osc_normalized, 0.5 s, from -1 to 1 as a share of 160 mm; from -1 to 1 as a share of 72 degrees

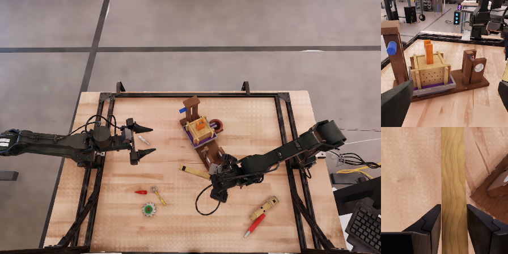R -90 -82 110, 14 43 -89, 95 -32 -1, 20. L 45 172 198, 21 -95 -22, -98 -21 -1, 79. Camera -298 5 1043, 43 1 -90, 1 -100 -1

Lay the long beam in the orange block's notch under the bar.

[0.579, 0.046, 0.514, -0.044, 0.033, -0.359, 0.84, 0.000, 0.000, 0.000, 0.000, 0.000, 0.000, -0.99]
